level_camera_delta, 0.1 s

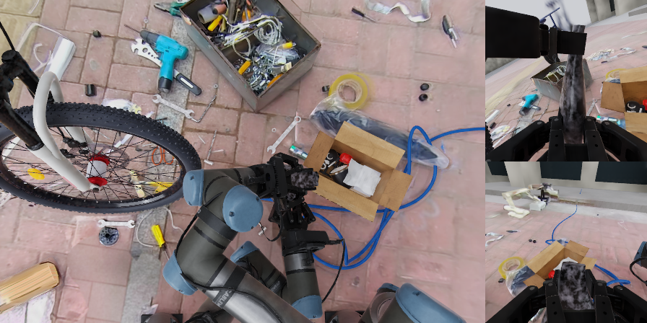R 167 858 64, 88 47 8, 12 -5 -99, 43. L 128 951 38, -7 31 95, 92 39 -6, 26. Camera 1199, 0 99 13, 100 0 0

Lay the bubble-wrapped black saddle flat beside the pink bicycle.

R500499500500500500462 L500498500501500500475
